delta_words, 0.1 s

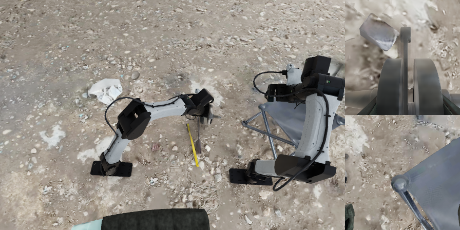R 436 627 428, 2 88 47, 100 1 -6, 98. L 171 861 487, 47 82 34, 87 -37 -32, 50. Camera 936, 0 88 48, 100 0 0

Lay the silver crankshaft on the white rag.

R right 0 L right 2 up 33 away 4 tipnear 1 tipleft 1 close 43
